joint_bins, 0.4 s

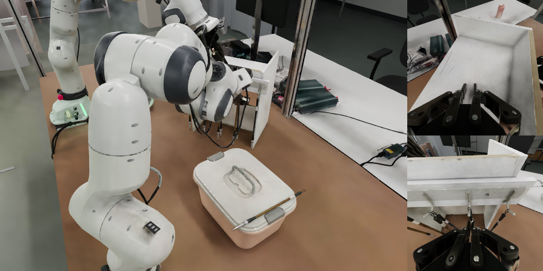R joints 29 14 6 -129 0 188 -1, 575 -106 258, 57 43 -70, 60 -80 0, 7. L joints -9 20 -31 -101 19 148 -13, 630 93 333, 42 -30 -86, -56 -83 1, 23. Camera -12 -938 878, 36 70 -62, 89 -46 -1

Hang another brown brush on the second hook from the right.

127 126 129 126 128 128 128 62 128 128 128 128 128 128 128 67
